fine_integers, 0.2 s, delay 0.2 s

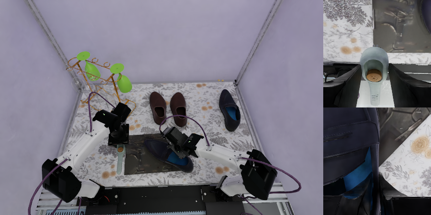R 196 -108 86, 35 18 -92, 70 -70 13, 8. L 212 189 163, 15 2 -99, 4 -100 -1, 42. Camera -123 -7 973, 56 -1 -83, -2 -100 0
19614,-10753,8557,-28073,-12066,-6253,806,21166,18941,16297,-31172,-593,-2414,4242

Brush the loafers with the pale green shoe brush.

20769,-8553,10694,-27365,-9905,-7544,0,21166,18941,16296,-31172,-593,-2414,0
